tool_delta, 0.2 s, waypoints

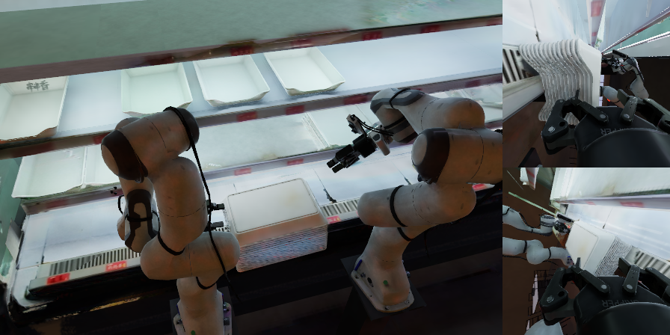R 282 854 946, -79 57 -21, 40 75 52, 86. L -97 944 806, 96 9 25, 9 -100 1, 88. Camera 1135, 0 67 74, 100 0 0

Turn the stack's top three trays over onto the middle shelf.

R468504539527504524501 L500500500500500500499
